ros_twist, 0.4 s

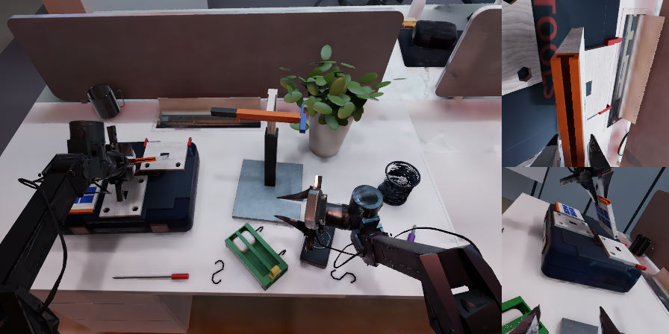R 389 -33 165, 15 99 -1, 90 -13 42, 35. L 488 336 201, 67 -2 -75, 74 12 66, 11. Camera 4 -4 815, 61 6 -79, 5 -100 -3

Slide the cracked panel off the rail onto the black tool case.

right_twist: {linear: {x: 0.000, y: 0.000, z: -0.001}, angular: {x: 0.00, y: 0.00, z: 0.00}}
right_gripper: {position: 0.036}
left_twist: {linear: {x: 0.044, y: 0.115, z: -0.021}, angular: {x: 0.04, y: -0.17, z: 0.05}}
left_gripper: {position: 0.000}
